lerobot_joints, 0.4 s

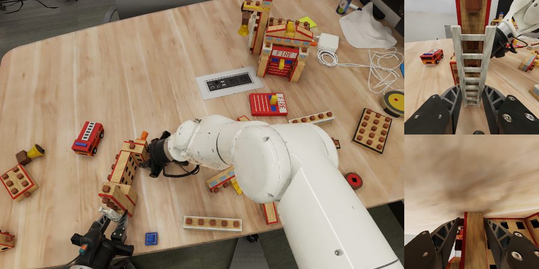R joints 1 -91 -73 -55 -59 13 -24, 553 52 22, 31 63 -71, -91 42 -2, 43. L joints 23 -26 39 -120 -61 -25 44, 378 129 64, 82 -39 -41, -43 -90 1, 31. Camera 171 -46 744, 50 -12 -86, -24 -97 0
{"right_j1.pos": 0.9, "right_j2.pos": -91.3, "right_j3.pos": -72.7, "right_j4.pos": -55.4, "right_j5.pos": -58.6, "right_j6.pos": 13.2, "right_j7.pos": -23.8, "right_grip.pos": 48, "left_j1.pos": 23.0, "left_j2.pos": -26.0, "left_j3.pos": 38.9, "left_j4.pos": -120.2, "left_j5.pos": -61.4, "left_j6.pos": -24.7, "left_j7.pos": 43.7, "left_grip.pos": 35}

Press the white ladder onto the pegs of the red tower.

{"right_j1.pos": 1.1, "right_j2.pos": -91.2, "right_j3.pos": -72.7, "right_j4.pos": -56.0, "right_j5.pos": -58.6, "right_j6.pos": 13.3, "right_j7.pos": -23.7, "right_grip.pos": 0, "left_j1.pos": 23.1, "left_j2.pos": -26.1, "left_j3.pos": 38.9, "left_j4.pos": -120.0, "left_j5.pos": -61.3, "left_j6.pos": -25.0, "left_j7.pos": 43.6, "left_grip.pos": 49}
